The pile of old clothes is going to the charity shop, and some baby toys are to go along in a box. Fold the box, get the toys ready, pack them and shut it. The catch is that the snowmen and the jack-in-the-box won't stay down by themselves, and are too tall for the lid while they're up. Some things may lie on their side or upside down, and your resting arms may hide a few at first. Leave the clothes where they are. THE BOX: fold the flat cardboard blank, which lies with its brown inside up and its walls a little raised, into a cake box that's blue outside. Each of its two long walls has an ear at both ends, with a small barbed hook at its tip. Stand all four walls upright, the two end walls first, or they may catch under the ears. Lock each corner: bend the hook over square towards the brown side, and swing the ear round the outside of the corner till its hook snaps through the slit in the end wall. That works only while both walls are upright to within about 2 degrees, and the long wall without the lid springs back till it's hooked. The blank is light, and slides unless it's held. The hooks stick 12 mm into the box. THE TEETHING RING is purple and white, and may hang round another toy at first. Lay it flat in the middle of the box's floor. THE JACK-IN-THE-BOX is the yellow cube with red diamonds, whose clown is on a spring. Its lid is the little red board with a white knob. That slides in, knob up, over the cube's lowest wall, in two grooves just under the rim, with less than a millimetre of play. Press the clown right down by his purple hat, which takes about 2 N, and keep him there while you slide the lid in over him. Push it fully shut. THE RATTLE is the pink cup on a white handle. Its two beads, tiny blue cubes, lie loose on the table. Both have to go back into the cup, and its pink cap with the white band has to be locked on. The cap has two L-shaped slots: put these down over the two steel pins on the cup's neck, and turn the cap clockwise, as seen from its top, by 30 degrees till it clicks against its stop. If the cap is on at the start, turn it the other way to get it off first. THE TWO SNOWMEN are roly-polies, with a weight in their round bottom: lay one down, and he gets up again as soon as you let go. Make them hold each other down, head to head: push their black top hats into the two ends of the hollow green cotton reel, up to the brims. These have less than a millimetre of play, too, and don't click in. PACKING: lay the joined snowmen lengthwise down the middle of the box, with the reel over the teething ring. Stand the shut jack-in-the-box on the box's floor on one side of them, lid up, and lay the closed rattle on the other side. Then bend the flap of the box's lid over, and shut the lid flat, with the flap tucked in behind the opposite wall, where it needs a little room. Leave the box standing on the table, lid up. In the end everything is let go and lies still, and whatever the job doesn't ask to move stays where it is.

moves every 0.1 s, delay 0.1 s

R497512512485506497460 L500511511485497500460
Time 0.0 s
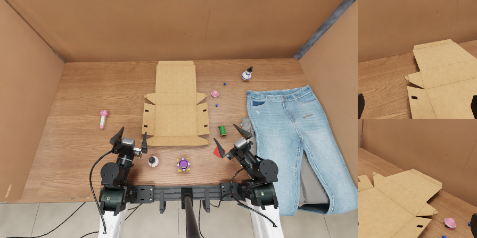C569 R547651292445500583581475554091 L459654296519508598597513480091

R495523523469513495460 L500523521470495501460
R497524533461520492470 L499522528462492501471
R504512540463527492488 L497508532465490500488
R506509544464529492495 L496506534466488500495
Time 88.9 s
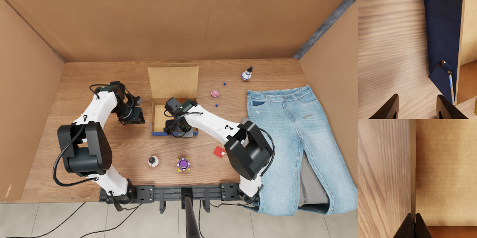C569 R510690303500600500500500600003 L457683314536593494592464487033

L501496501
hold
hold
hold
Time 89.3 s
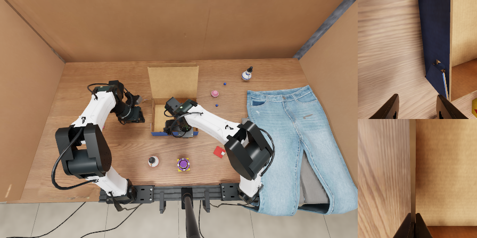C569 R510690303500600500500500600003 L457682314537593496592463487033

hold
R500500499501499500498 L498491516511510501511
R500500498503499500498 L496482532522520502511
R500500498504500500498 L495482544531528503505
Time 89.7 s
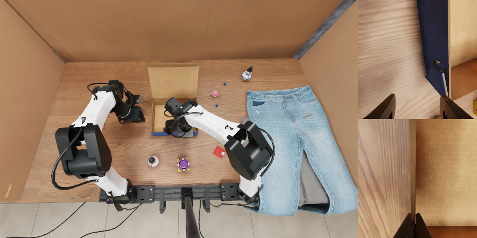C569 R510690303499600501500499600003 L457680318537593500591464477044

R501501498504500500498 L494487548535532504500
R501501499503499499498 L495496545534533504500
L496502543533534504500
L498514536527531504500
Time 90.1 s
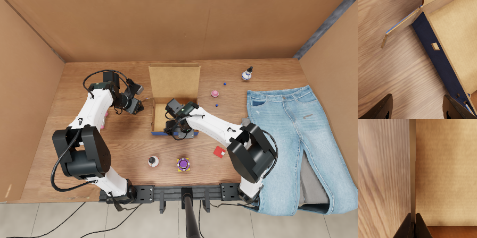C569 R510690303498600503501497600003 L455675335537589528579486440044

L500527528521528503500
L502539514509519502500
L503544501500512500500
L504544495496506499500
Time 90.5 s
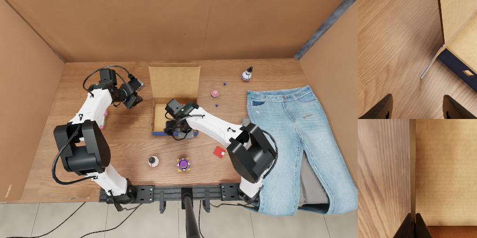C569 R510690303499600503501497600003 L454678345541583538564504423044

L503543495495503499500
L503541493494501499500
L503539492493501499500
L503533491493501498500
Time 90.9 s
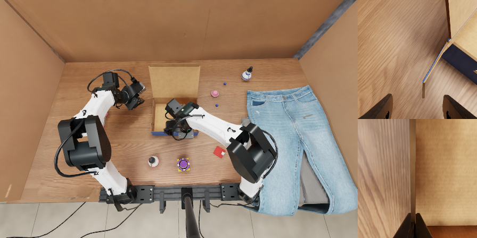C569 R510690303499600503501497600003 L454684346542582538562505422044

L503529492494500498500
L503525492494500499500
L503524491494500499500
L503524490494500499500
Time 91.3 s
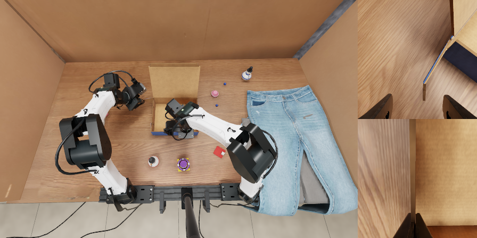C569 R510690303499600503501497600003 L454685346542582539562505421044

L503524490494500499500
L502521492494500499500
L502512496497500499500
L501504499
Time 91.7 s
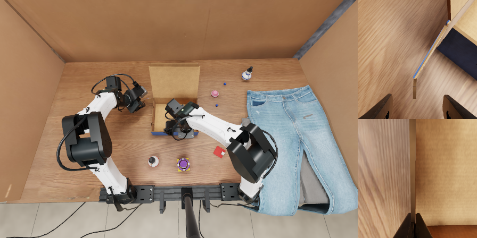C569 R510690303499600503501497600003 L454691344543584534562501421044

hold
hold
hold
hold
